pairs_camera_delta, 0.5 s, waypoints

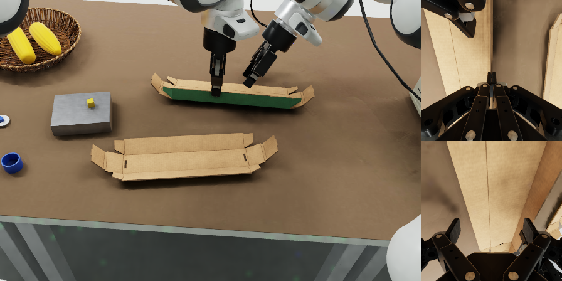R 89 -150 1059, -56 75 35, -6 39 -92, 87. L 13 -120 1006, -6 79 61, -7 60 -79, 3. Camera 721, 4 -66 -75

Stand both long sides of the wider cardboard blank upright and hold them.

R: grip=+1 | L: position x=+1 y=+23 z=-12 rotation rx=+8.6 ry=+1.4 rz=+0.0 grip=-3
